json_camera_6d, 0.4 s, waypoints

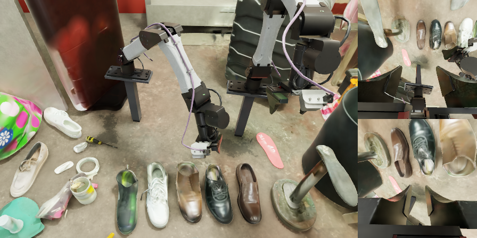R 136 127 957, 23 90 37, -92 8 39, 34. L 323 -24 723, 0 91 41, -100 1 -1, 87. Camera 1019, 0 -67 -74
{"right": {"position": [0.136, 0.127, 0.957], "rotation": [-0.325, 0.432, -0.841, -0.916, 0.076, 0.393], "gripper": 0.034}, "left": {"position": [0.323, -0.024, 0.723], "rotation": [0.009, 0.410, -0.912, -1.000, 0.008, -0.006], "gripper": 0.087}}

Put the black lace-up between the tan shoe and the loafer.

{"right": {"position": [0.119, 0.096, 0.947], "rotation": [-0.310, 0.475, -0.824, -0.932, 0.020, 0.362], "gripper": 0.034}, "left": {"position": [0.323, -0.024, 0.723], "rotation": [0.007, 0.411, -0.912, -1.000, 0.008, -0.004], "gripper": 0.087}}
